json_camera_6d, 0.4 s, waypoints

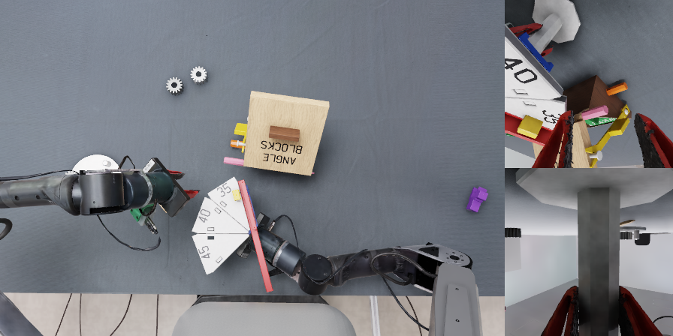R -56 119 908, -81 -44 39, -51 85 -9, 24. L -136 33 803, 39 -3 92, -65 -72 25, 44. Camera 995, -1 -11 -99
{"right": {"position": [-0.056, 0.119, 0.908], "rotation": [0.293, 0.273, 0.916, -0.512, 0.854, -0.091], "gripper": 0.024}, "left": {"position": [-0.136, 0.033, 0.803], "rotation": [-0.655, 0.693, 0.300, -0.647, -0.720, 0.252], "gripper": 0.044}}

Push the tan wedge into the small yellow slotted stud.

{"right": {"position": [-0.055, 0.120, 0.910], "rotation": [0.299, 0.279, 0.913, -0.517, 0.851, -0.091], "gripper": 0.000}, "left": {"position": [-0.176, 0.031, 0.845], "rotation": [-0.292, 0.953, 0.084, -0.916, -0.304, 0.262], "gripper": 0.044}}
